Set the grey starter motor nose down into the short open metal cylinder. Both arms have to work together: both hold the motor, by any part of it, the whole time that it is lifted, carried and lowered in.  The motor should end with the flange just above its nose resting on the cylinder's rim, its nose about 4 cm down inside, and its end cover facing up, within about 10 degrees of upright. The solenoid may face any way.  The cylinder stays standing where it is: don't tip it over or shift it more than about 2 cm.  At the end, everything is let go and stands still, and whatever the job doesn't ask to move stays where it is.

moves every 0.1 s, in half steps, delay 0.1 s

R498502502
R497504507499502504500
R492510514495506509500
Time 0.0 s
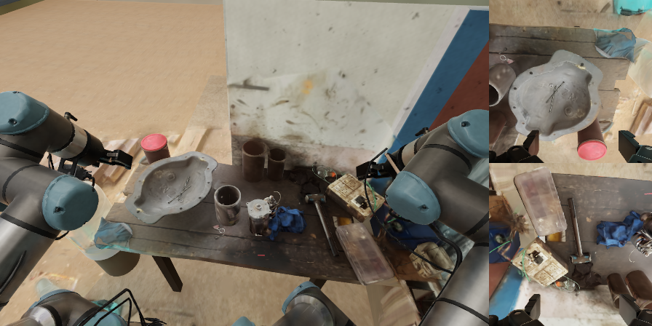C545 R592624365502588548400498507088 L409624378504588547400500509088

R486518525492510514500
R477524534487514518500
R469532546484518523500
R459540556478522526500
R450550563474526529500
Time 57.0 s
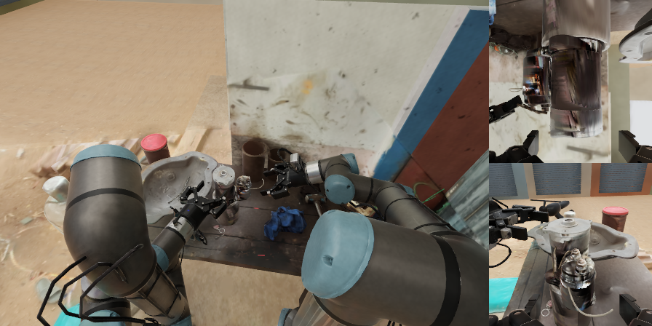C545 R517670399414548516519502598088 L478661391545507589411501545088

R508492501 L497498494
R508492501 L497498494
R508492501 L497498494
R506494501 L497498496
R504494501
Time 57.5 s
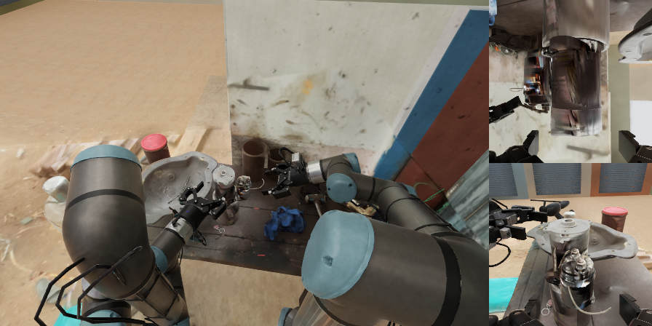C545 R518669399414548516519502598088 L478661390545507589411501545088

R504496501
R502496502
R502496502
R502496502
hold
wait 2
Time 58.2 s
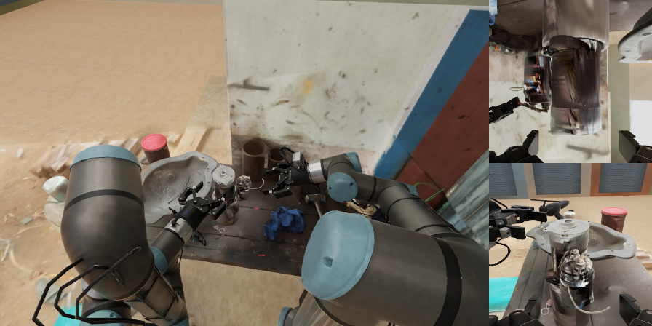C545 R519669399414549516519501598088 L477661390545506589411501545088

hold
hold
hold
hold
hold
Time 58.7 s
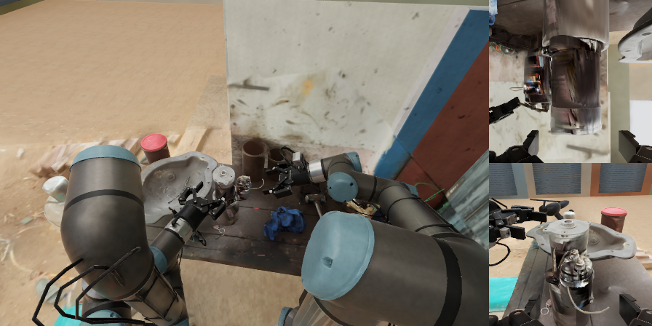C545 R519669399414549516519501598088 L477661390545506589411501545088

hold
hold
hold
hold
hold
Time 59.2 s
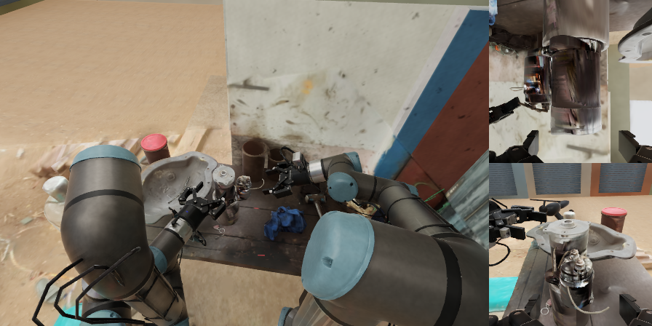C545 R519669399414549516519501598088 L477661390545506589411501545088

hold
hold
hold
hold
hold
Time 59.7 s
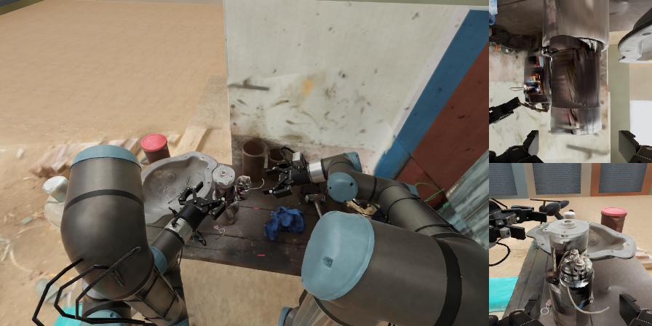C545 R519669399414549516519501598088 L477661390545506589411501545088

done
